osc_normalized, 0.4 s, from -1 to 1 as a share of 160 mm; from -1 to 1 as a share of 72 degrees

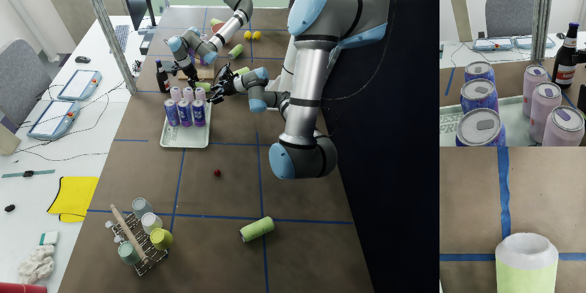R 567 -26 40, -31 0 -95, -2 -100 1, 87. L 468 217 185, 81 -18 -55, -21 -98 0, 88. Camera 379 1110 1009, 2 -57 -82, -100 -3 -1

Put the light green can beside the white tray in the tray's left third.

[-0.241, -0.384, 0.378, 0.013, 0.001, -0.151, -1.00, 0.041, -0.469, -0.019, 0.018, 0.094, 0.052, -0.99]
